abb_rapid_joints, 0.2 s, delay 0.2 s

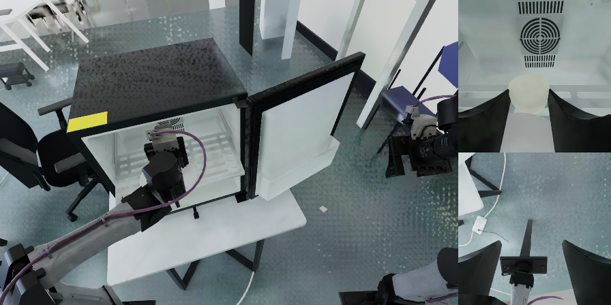R joints -12 86 110 -87 -6 -11, 277 -449 299, 47 1 -88, 0 -100 -1, 87. L joints -46 81 66 16 -60 2, 380 226 335, 97 25 1, 25 -97 -1, 50. Camera -112 43 861, 66 0 -75, -3 -100 -3
T_ROB_R: MoveAbsJ [-12.1,86.0,110.1,-86.8,-5.9,-10.6], vmax, fine, tool0;
T_ROB_R: g_MoveTo 87.0;
T_ROB_L: MoveAbsJ [-45.6,81.4,66.0,16.3,-60.1,1.7], vmax, fine, tool0;
T_ROB_L: g_MoveTo 49.5;

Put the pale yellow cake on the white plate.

T_ROB_L: MoveAbsJ [-46.4,81.0,64.2,25.1,-60.7,8.1], vmax, fine, tool0;
T_ROB_L: g_MoveTo 48.4;
